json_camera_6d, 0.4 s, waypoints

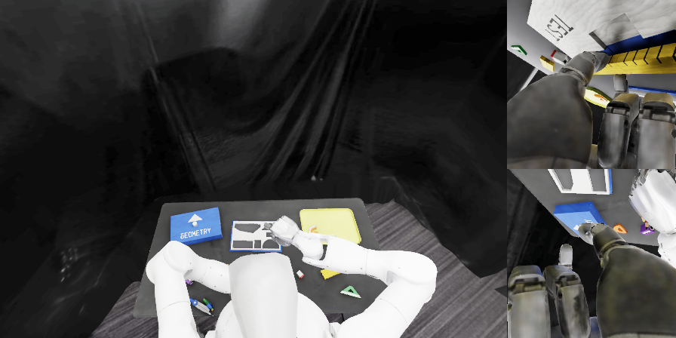R 73 273 1075, -33 23 92, 47 88 -6, 21, tips -43 -81 197, -41 -108 196, -22 -77 99, -3 -78 93, 16 -85 82. L 64 479 1174, 49 55 67, -3 -76 65, 17, tips -46 78 195, -47 104 194, -28 75 100, -8 77 94, 9 86 86. Camera 1231, -3 -66 -75
{"right": {"position": [0.073, 0.273, 1.075], "rotation": [0.822, -0.409, 0.397, 0.467, 0.882, -0.058], "gripper": 0.021, "thumb": [-0.043, -0.081, 0.197], "index": [-0.041, -0.108, 0.196], "middle": [-0.022, -0.077, 0.099], "ring": [-0.003, -0.078, 0.093], "little": [0.016, -0.085, 0.082]}, "left": {"position": [0.064, 0.479, 1.174], "rotation": [-0.870, 0.337, 0.360, -0.027, -0.762, 0.647], "gripper": 0.017, "thumb": [-0.046, 0.078, 0.195], "index": [-0.047, 0.104, 0.194], "middle": [-0.028, 0.075, 0.100], "ring": [-0.008, 0.077, 0.094], "little": [0.009, 0.086, 0.086]}}

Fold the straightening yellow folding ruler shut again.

{"right": {"position": [0.073, 0.273, 1.075], "rotation": [0.822, -0.408, 0.397, 0.467, 0.882, -0.059], "gripper": 0.024, "thumb": [-0.043, -0.082, 0.197], "index": [-0.041, -0.107, 0.196], "middle": [-0.022, -0.077, 0.099], "ring": [-0.003, -0.078, 0.093], "little": [0.016, -0.085, 0.082]}, "left": {"position": [0.064, 0.485, 1.178], "rotation": [-0.871, 0.332, 0.362, -0.036, -0.778, 0.627], "gripper": 0.000, "thumb": [-0.046, 0.078, 0.195], "index": [-0.047, 0.104, 0.194], "middle": [-0.028, 0.075, 0.100], "ring": [-0.008, 0.077, 0.094], "little": [0.009, 0.086, 0.086]}}
